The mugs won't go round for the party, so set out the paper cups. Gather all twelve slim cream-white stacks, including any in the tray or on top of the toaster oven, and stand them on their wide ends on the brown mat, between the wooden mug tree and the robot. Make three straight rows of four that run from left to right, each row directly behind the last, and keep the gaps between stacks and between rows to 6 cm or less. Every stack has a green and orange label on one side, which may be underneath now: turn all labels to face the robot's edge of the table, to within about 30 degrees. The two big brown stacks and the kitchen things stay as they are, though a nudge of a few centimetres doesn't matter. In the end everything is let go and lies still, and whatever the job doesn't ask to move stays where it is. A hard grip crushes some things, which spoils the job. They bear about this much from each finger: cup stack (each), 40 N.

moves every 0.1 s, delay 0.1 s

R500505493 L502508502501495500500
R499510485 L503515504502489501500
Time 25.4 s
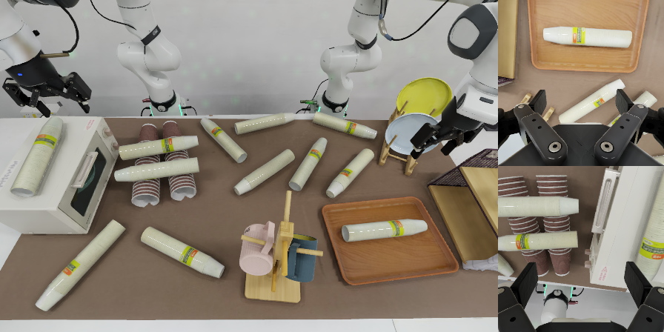C554 R391608367499599510401501483088e400560475 L619625348498600493401497484088e613562472

R498524464499500500500 L506535504505474501500
R498536444498500501500 L509552504507461502500
R497545426497500501500 L510566497508450501488
R497550415497501502500 L510574491508444501488
R497552411496502502500 L507577481507442499489
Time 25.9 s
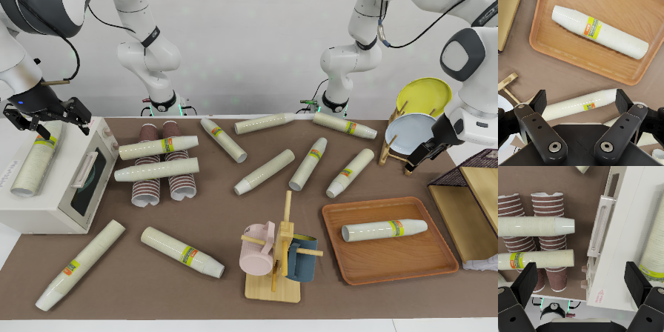C554 R390621351498600507402500482088e400564464 L621641349497600501419499442076e613564467

R497552410495504502500 L505577474506442498500
R496553413495507502488 L503576463504443497500
R495554416495510502488 L501575455502445496500
R493560423495516502489 L503563449499450495500
R491565428495521501500 L505553447497456495500
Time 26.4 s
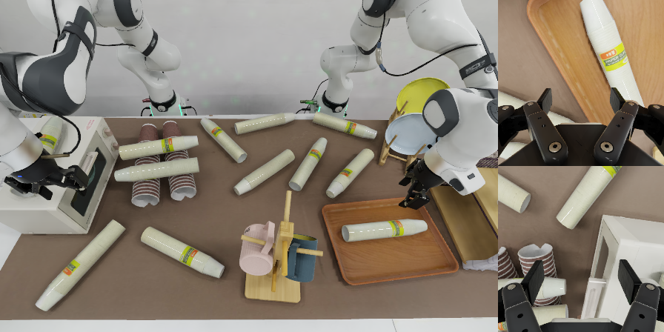C554 R388644322498600503400498490076e398578440 L621670338496600505477504403076e615571452

R489573440496530500500 L507534456496466496500
R487578449496536499500 L509519466496475496500
R488572464497539498500 L508506478497485497500
R489564476498539497500 L506499487498491498500
R493542486498531498500 L504496492499495498500
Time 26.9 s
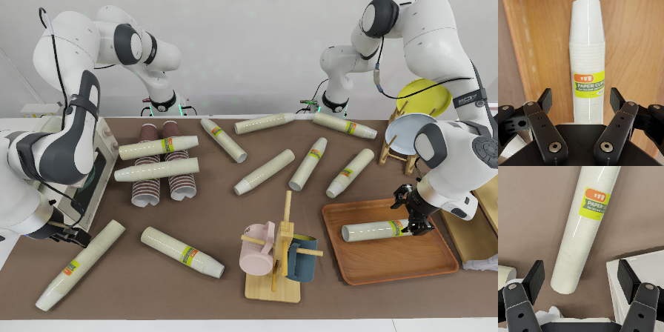C554 R383671307498600501404497527076e397593425 L622680328498600501507501400076e614578442

R496524491498524498500 L503497494499497498500
R500507493498514498500 L503499496
R503498495498508498500 L503500496
R503495495498505499500 L503500497
R503495495498503499500 L502500497
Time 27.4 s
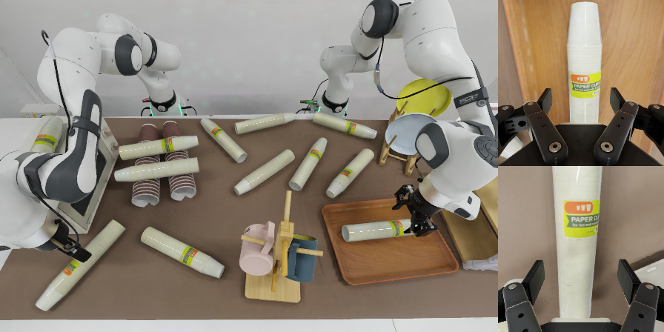C554 R381681305499600502412498548076e396598422 L622679327499600500510500400076e614578441

R503496496498503499500 L502501498
R502496496498503499500 L501501499
R502496497
R501497498
R501498500
